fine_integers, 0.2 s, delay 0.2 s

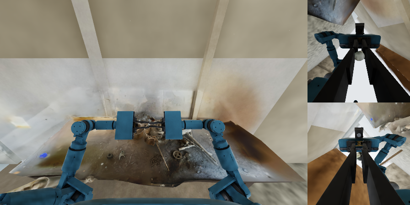R 440 16 340, 0 100 0, -71 0 -70, 9. L 438 40 342, 0 -100 1, 71 1 70, 18. Base. Camera 53 2 697, 87 0 -49, 0 -100 0
44030,1566,34028,-14857,6170,6181,858,43800,3968,34200,14745,6144,-6169,1790,0,0,0

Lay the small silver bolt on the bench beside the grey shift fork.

44121,1475,34091,-14826,6181,6169,152,43806,3884,34270,14737,6145,-6153,1048,0,0,0
